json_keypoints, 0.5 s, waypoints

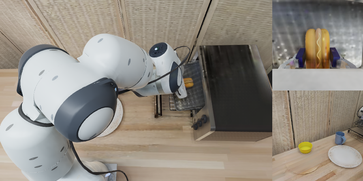R 417 -407 153, 5 -43 -90, -99 -13 1, 47. Camera -1 -250 919, 44 7 -89, 3 -100 -6
{"arm": {"points": [410.7, -355.8, 261.5, 449.7, -402.8, 152.9, 383.3, -411.4, 153.5]}}

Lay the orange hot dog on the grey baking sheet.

{"arm": {"points": [409.8, -365.4, 242.9, 445.2, -415.3, 135.2, 384.4, -423.7, 136.7]}}
